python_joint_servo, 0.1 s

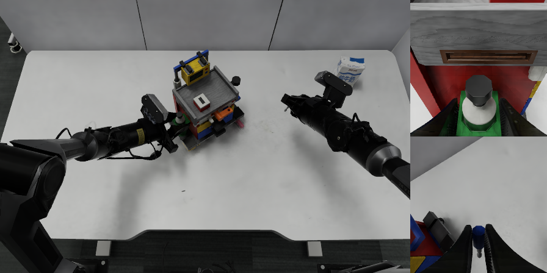R joints 15 87 -48 17 3 18, 404 -198 165, 73 22 -64, -16 -87 -47, 10. L joints -14 108 -44 59 -41 -24, 379 87 96, 50 -71 -49, -82 -58 0, 32. Camera -14 16 840, 43 1 -90, 2 -100 0
right.servo_j([0.268, 1.519, -0.834, 0.304, 0.061, 0.314])
right.gripper.move(0.010)
left.servo_j([-0.242, 1.884, -0.774, 1.036, -0.722, -0.427])
left.gripper.move(0.032)

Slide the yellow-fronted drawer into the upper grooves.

right.servo_j([0.347, 1.517, -0.816, 0.163, -0.078, 0.305])
right.gripper.move(0.000)
left.gripper.move(0.000)
